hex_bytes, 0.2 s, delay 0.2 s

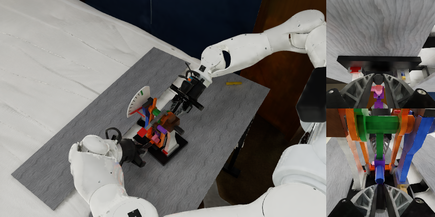R 37 809 612, -59 54 -60, -72 -1 70, 14. L -67 846 506, 52 67 53, -72 1 70, 14. Camera 1038, 0 78 63, 100 0 0

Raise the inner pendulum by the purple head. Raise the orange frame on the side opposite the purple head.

868805724807730804FFF8038076EB8079C97FBFFF
